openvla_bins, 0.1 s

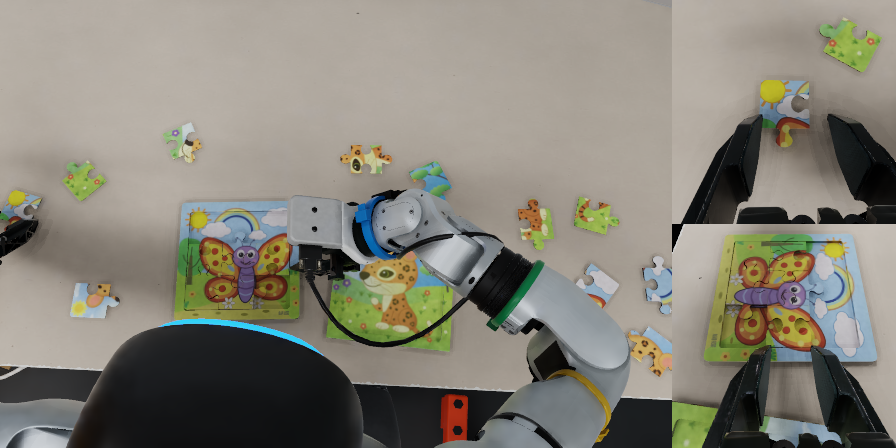R -44 34 668, -74 22 63, -1 -95 32, 30. L -394 -6 689, 19 -38 90, 97 24 -11, 49. Camera 672, 0 -31 -95

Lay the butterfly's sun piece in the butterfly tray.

128 128 128 128 128 128 93 128 128 128 128 129 128 155
